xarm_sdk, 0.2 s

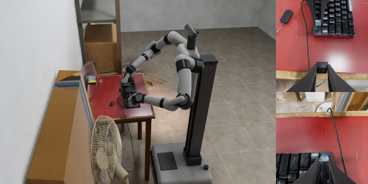R 430 -54 62, -3 72 -69, 100 2 -2, 14. L 414 70 108, 4 -69 -72, -100 -5 -1, 16. Camera 509 1584 1260, -8 -82 -56, -99 10 0
right.set_servo_cartesian([430.0, -54.3, 61.6, -178.5, -46.0, 90.3])
right.set_gripper_position(132)
left.set_servo_cartesian([414.0, 70.1, 107.5, -179.6, -43.6, -87.6])
left.set_gripper_position(155)

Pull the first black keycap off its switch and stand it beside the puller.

right.set_servo_cartesian([434.3, -51.5, 66.9, -179.7, -36.9, 91.5])
right.set_gripper_position(0)
left.set_servo_cartesian([413.9, 70.0, 107.6, -179.6, -43.7, -87.6])
left.set_gripper_position(0)
